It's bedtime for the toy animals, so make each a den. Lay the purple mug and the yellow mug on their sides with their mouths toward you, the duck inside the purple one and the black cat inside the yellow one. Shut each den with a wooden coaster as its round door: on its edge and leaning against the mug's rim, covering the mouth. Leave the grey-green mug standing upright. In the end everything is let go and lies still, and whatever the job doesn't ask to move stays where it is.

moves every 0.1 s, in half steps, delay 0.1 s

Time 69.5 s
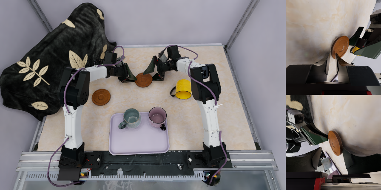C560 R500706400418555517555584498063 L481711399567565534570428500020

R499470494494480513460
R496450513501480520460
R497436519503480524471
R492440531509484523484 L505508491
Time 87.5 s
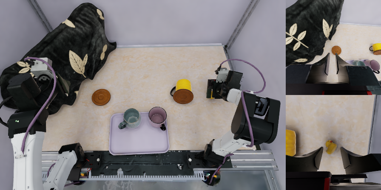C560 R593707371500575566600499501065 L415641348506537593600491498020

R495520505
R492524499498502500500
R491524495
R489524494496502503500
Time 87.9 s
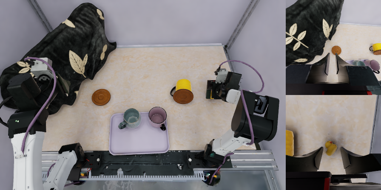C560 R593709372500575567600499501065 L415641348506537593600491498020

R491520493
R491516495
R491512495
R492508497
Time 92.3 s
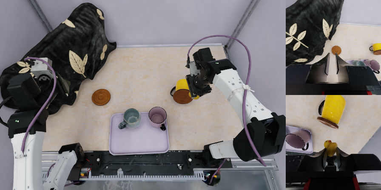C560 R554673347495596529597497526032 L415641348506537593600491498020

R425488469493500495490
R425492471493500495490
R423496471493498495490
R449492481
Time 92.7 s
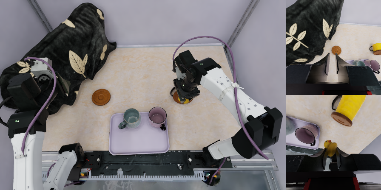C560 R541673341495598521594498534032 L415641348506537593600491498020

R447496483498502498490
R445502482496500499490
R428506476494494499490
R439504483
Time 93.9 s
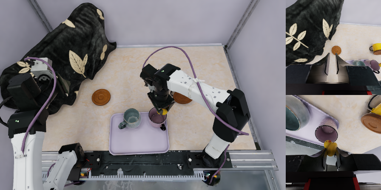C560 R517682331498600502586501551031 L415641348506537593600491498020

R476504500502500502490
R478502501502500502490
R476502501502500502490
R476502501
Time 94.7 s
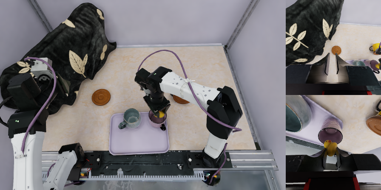C560 R514685329501600498584500554031 L415641348506537593600491498020

R489490506507504503490
R491490505507504503490
R493492505507504503490
R495494505505504503490
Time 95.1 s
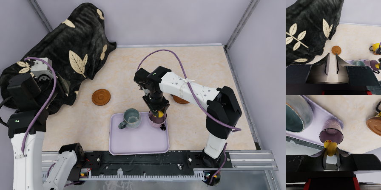C560 R513685329500600499584500554031 L415641348506537593600491498020

R497494505
R497494505
R499494504
R499494504
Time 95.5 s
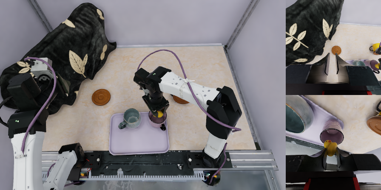C560 R513685329500600499585500552031 L415641348506537593600491498020

R500494502
R500494502
R500494502
R502496502
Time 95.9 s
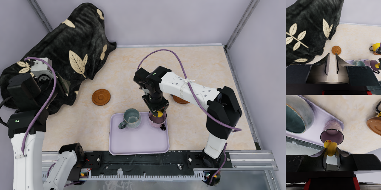C560 R512685329499600500585501552031 L415641348506537593600491498020

hold
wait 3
R491512509505500503490
R481522519509500509490
R483546519507500507490
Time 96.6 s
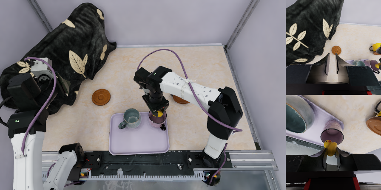C560 R512684330498600501585501552031 L415641348506537593600491498020

R490564512505500505490
R500562502
R509560495497498496490
R511552494497498494490
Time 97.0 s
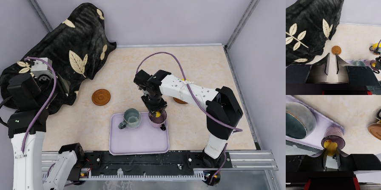C560 R510690331494600504585502552031 L415641348506537593600491498020

R515554490495500493490
R517546489493500491490
R513544492495500493490
R511544492495498493490
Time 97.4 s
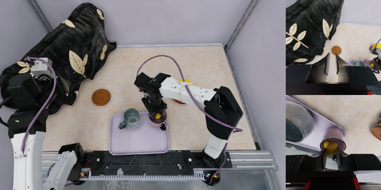C560 R510693331494600505585503552031 L415641348506537593600491498020

R513550492495498493490
R515546492493500491490
R517546489492500489490
R520544487490500489490
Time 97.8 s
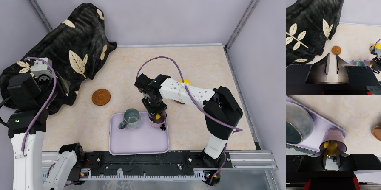C560 R510695331494600505585503552031 L415641348506537593600491498020

R524546482490498487490
R524542482490498487490
R520538487490500487490
R517534489490500489490
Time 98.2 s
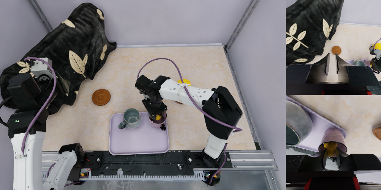C560 R511697331495600504585502552031 L415641348506537593600491498020

R517534489492500489490
R517532489493500491490
R517530489493498491490
R517528489493498491490
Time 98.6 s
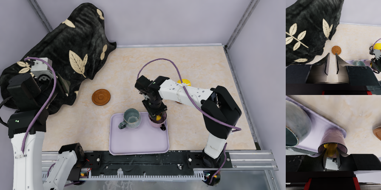C560 R511698330496600503585502552031 L415641348506537593600491498020

R511518494495500493490
R506508497
hold
hold
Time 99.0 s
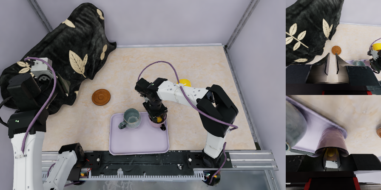C560 R513702329499600500585500552031 L415641348506537593600491498020

hold
hold
R502498500500500500514
R502498500500500500512
R502498500500500500512
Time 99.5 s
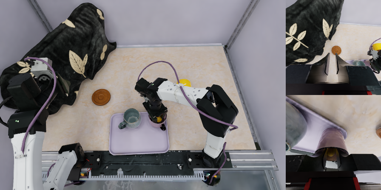C560 R513702329499600501585500552035 L415641348506537593600491498020

hold
hold
hold
hold
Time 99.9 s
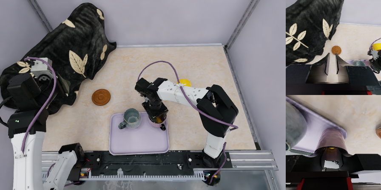C560 R513702329499600501585500552039 L415641348506537593600491498020

hold
R505494495498500498500
R511488490495500497500
R519466481493500493500
R527446474488498488500
R525416474488498490500
R519390481493500491500
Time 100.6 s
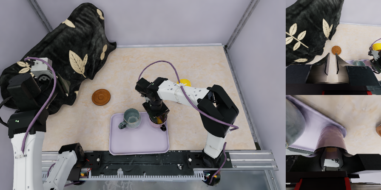C560 R514699328502600498585499552042 L415641348506537593600491498020

R513402504500490500500
R511424521505480505500
R507452535507470509500
R500466544510468511500
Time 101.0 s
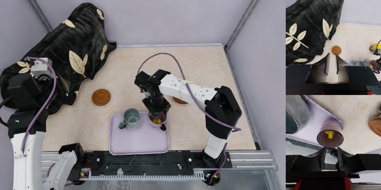C560 R515689329502600498582499557042 L415641348506537593600491498020

R494470541512472512500
R499478533509484509500
R502484526505494507500
R506488525505502505500
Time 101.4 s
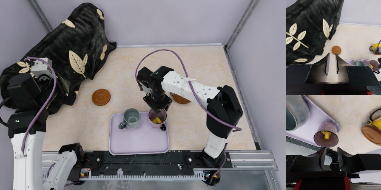C560 R517687333500600500576500565042 L415641348506537593600491498020

R506490525505504505500
R505492521503506504500
R505492518503504504500
R504494516503506504500
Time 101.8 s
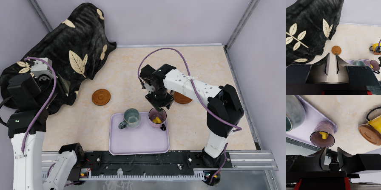C560 R519687335500600500577500564042 L415641348506537593600491498020

R502496514
R497496510
R495494507
R493494505
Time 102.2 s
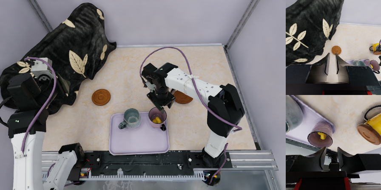C560 R521687336500600500578500562042 L415641348506537593600491498020

R493494505
R493494505
R495496505
R495494505
R495494505
R496494503
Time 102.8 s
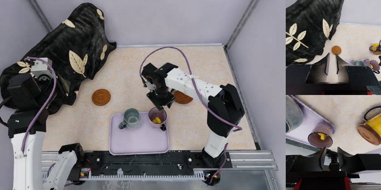C560 R520687337500600500578500562042 L415641348506537593600491498020

R496494503
R496494503
R496496503
R496496503
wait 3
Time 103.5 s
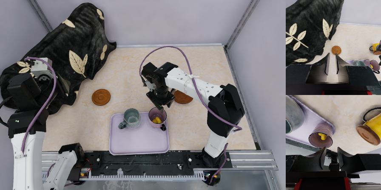C560 R520687337499600501578500562042 L415641348506537593600491498020

hold
hold
R488514512505506505490
R477526524512510510490
R477528526512510510492
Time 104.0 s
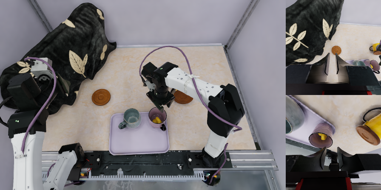C560 R519687338498600502579500562037 L415641348506537593600491498020

R490540512505510505500
R503544495498508498500
R512548486493508495500
R514546484493506493500
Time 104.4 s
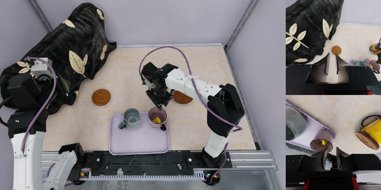C560 R517690341494600506580501560033 L415641348506537593600491498020

R514542484493506493500
R512538486493504495500
R512536484491504493500
R514536482491504493500
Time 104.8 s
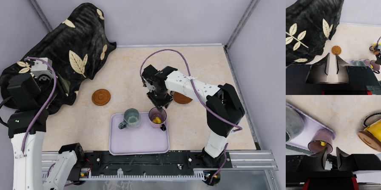C560 R518693340495600505580501560033 L415641348506537593600491498020

R515536480491504491500
R517538477488504490500
R515534480491504491500
R512530484491504493500
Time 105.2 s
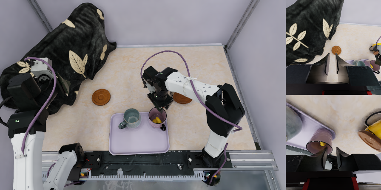C560 R519694339496600504580500560033 L415641348506537593600491498020

R512530484491504493500
R510528484491504493500
R510528484491504493500
R510528484493504493500
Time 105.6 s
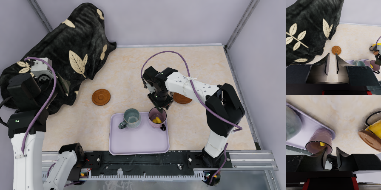C560 R519695339497600504580500559033 L415641348506537593600491498020

R510524486493504493500
R507518491495502495500
R502506498
hold
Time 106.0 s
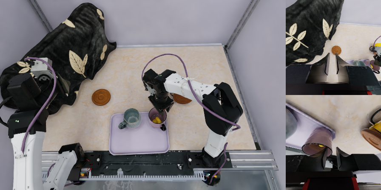C560 R520698337499600501581500558033 L415641348506537593600491498020

hold
hold
R500498500500500500468
R500498500500500500468
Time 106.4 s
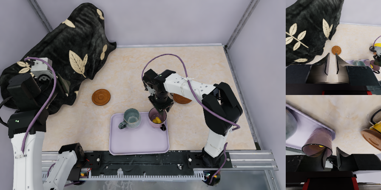C560 R520698337499600501582500558027 L415641348506537593600491498020

R500498500500500500479
R502500500500498500493
R502500500500498500493
R502500500500498500493
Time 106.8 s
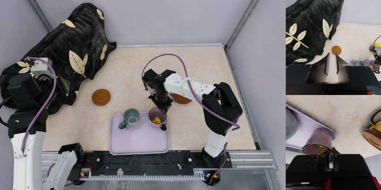C560 R520698337499600501582501557008 L415641348506537593600491498020

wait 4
R505494495498500498493
R509490491495500497493
R514474486493500495493
R517458479491498491493
R521432477491498491493
R521410477491498491493
R507404507508492499494
R491404536523486507494
